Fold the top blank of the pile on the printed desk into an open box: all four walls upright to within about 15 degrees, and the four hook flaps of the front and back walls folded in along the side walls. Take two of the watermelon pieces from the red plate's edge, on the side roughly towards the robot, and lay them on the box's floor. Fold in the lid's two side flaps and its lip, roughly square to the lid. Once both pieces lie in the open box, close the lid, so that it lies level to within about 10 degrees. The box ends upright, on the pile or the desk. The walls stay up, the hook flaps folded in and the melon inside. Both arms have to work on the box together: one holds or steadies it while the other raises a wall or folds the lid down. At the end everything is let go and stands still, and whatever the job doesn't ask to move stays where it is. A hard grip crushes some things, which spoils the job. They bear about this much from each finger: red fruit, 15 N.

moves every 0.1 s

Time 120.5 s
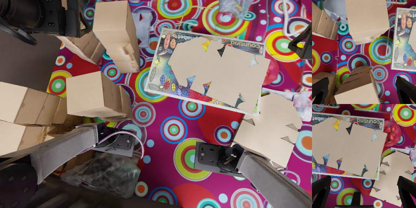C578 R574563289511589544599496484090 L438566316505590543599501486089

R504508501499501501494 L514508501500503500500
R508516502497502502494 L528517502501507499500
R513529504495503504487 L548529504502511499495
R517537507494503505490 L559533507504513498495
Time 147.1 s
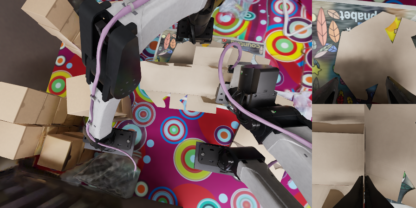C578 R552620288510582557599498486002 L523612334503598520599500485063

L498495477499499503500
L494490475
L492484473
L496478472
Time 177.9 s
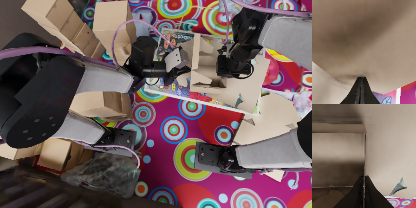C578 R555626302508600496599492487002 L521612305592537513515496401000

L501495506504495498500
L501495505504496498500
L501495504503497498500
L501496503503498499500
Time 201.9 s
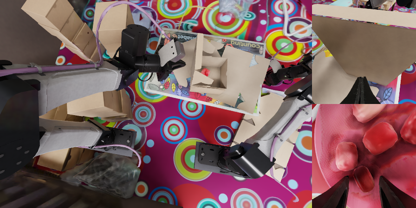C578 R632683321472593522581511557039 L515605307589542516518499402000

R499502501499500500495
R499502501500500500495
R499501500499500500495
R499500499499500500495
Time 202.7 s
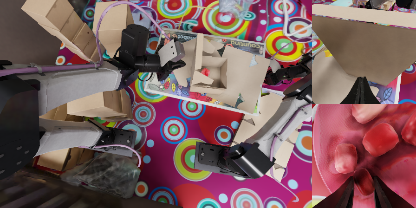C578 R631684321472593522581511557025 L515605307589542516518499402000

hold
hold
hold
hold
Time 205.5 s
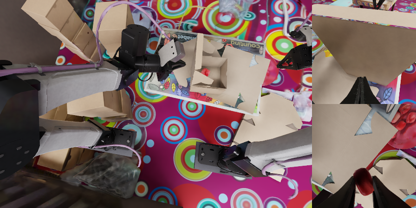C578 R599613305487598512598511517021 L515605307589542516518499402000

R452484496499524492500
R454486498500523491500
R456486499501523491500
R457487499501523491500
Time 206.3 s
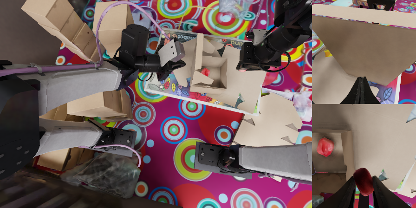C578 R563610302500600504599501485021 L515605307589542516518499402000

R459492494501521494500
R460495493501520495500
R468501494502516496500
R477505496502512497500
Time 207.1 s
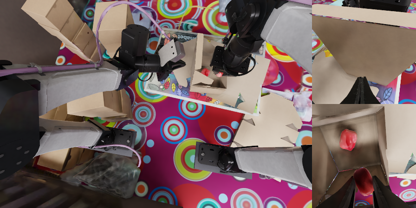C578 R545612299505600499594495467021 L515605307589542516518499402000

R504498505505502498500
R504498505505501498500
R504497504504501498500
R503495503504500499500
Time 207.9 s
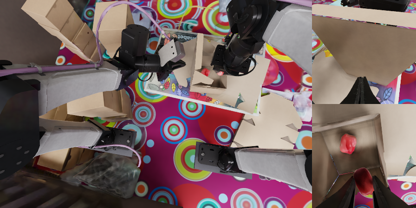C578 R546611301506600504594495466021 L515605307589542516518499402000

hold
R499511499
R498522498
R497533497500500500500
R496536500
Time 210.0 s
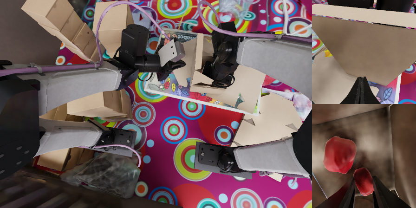C578 R544632300506600504594496466021 L515605307589542516518499402000

hold
R500500499500500500514
R500500499500500500514
R500500499500500500508
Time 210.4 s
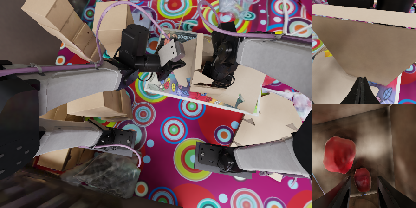C578 R544632300506600504594495466034 L515605307589542516518499402000

hold
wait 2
R501493501
R502486502
R503475503
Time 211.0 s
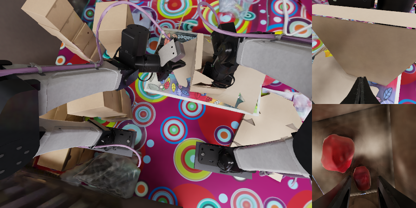C578 R544632299506600502594495466034 L515605307589542516518499402000

R504465505
R506448508
R509437506
R518434502503498502500
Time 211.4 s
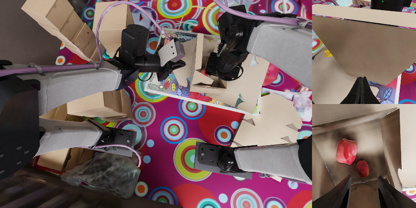C578 R546619302506600505593496465034 L515605307589542516518499402000

R527437496502496504500
R538457492502493508508
R543474492504490512508
R543486493506487514510
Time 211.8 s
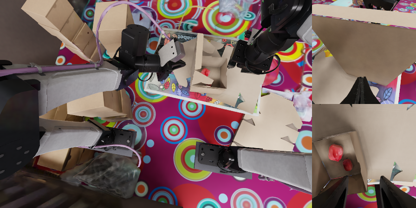C578 R561608302501600508593502464043 L515605307589542516518499402000

R541489497508485515506
R538489500510483516509
R538489503512482517506
R535489506512482516508
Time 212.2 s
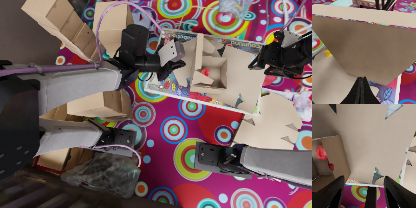C578 R578607299487598514594516470054 L515605307589542516518499402000

R532491507512483515505
R520491507510485513500
R511490506509487511500
R500490505507490508500
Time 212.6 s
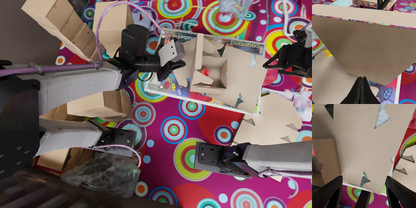C578 R588608300477595519594527480058 L515605307589542516518499402000

R495490504506492506500
R493491504504494505500
R495491504504496504500
R496491505504497504500
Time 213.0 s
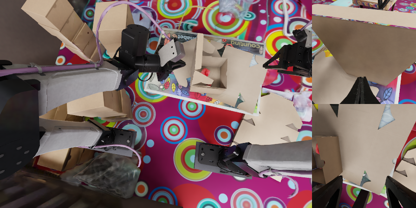C578 R587607300474595519594529485058 L515605307589542516518499402000

R496492505503498504500
R497493504503499503500
R498497502
hold
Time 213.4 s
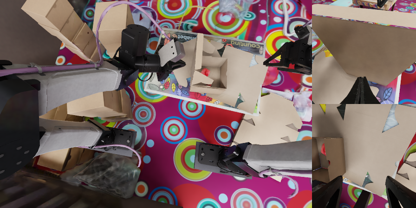C578 R587605301471593521594532487058 L515605307589542516518499402000

hold
hold
hold
hold
L512499498499500501500
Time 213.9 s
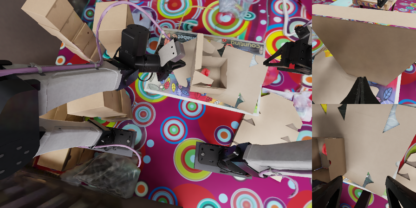C578 R586605301471593522594532487058 L515605307589542516518499402000

L524498498
L534493498499499504500
L539487498499499506500
L537482500499498508500
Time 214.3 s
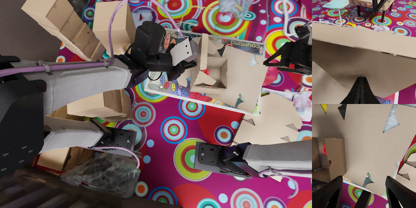C578 R586605301471593522594532487058 L526602306589544514516501401000

L535484501497497509500
L534497498496496510500
L534508496495496510500
L533523494495496508500
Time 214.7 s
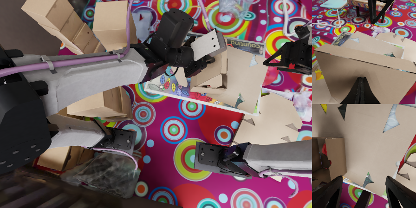C578 R586605301471593522594532487058 L539598305586549514516501401000

L533529496496496506500
L529533498498496504500
L528529501500497501500
L522521503502497498500
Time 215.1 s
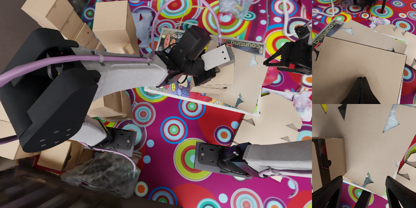C578 R586605301471593522594532487058 L547611302581557512517497401000

L519514505503497496500
L515508505504498496500
L512506503503498496500
L508503502502499497500
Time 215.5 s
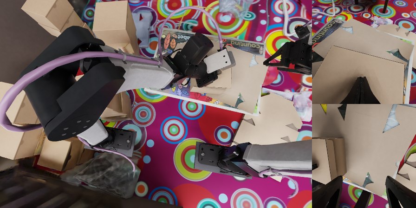C578 R587605301471593522594532487058 L550616303582555514518498402000

L506500501
L504499500
L504500500
L503501499
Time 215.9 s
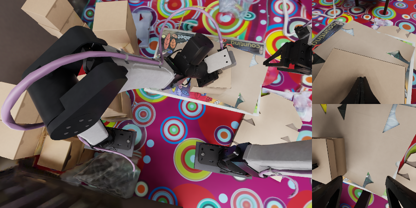C578 R587605301471593522594532487058 L550615303583554515518499402000

L503501499
L503501499
L502501499
hold
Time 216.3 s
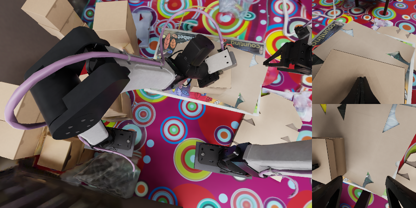C578 R587605301471593521594532487058 L551616303583553515518499402000

hold
hold
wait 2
L497487500500500501514
L494474501500500501506
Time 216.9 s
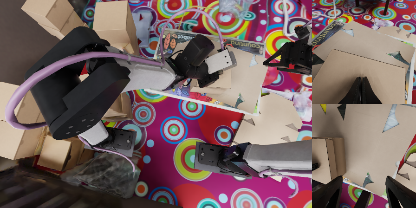C578 R587605301471593521594532487058 L551616303583554515519499402005

L478465500500500504514
L464455499500500506509
L452455498500501509524
L444466497498501513517
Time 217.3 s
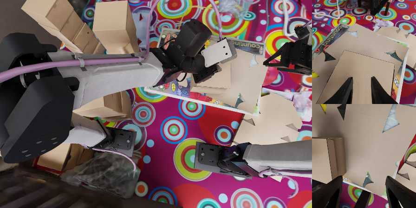C578 R587605301471593521594532487058 L542603304580557518521501402027

L445481492496503515521
L449488488495504515513
L460490487495504512511
L469490488496504509505
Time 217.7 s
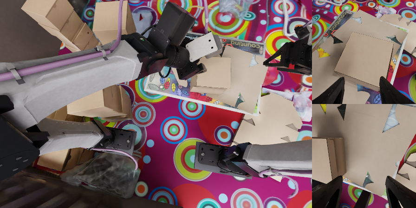C578 R587605301471593521594532487058 L529599303572567516522501402047

L481491489497504505500
L488492491498504502500
L493492493499504500500
L495490495500503499500
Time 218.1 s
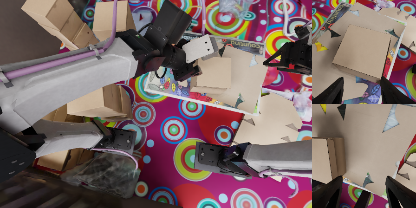C578 R587605301471593521594532487058 L526600302569571514520500402048

L496488496
L496488496
L497489497
L499492498
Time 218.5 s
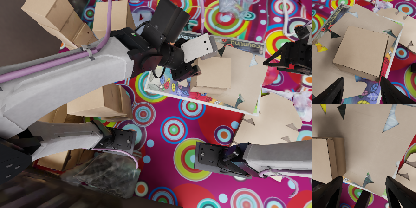C578 R587605301471593521594532487058 L525598301570570513519500402048

L500496499
hold
hold
hold
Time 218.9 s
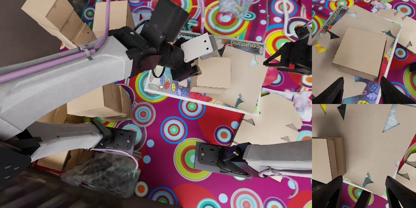C578 R587605301471593521594532487058 L525597301570570512518499402048

hold
hold
hold
hold
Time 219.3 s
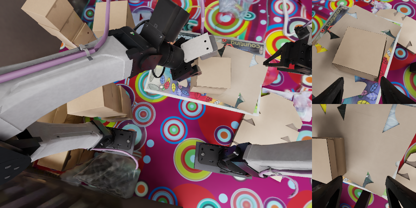C578 R587605301471593521594532487058 L525597301571570512518500402048

hold
hold
hold
hold
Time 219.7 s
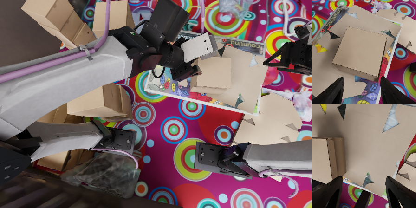C578 R587605301471593521594532487058 L525597301571570512518500402048

hold
hold
hold
hold
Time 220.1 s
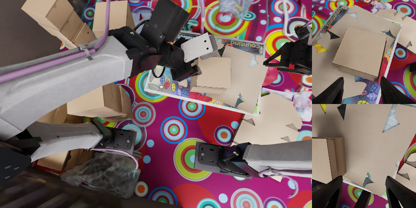C578 R587605301471593521594532487058 L525597301571570512518500402048

done
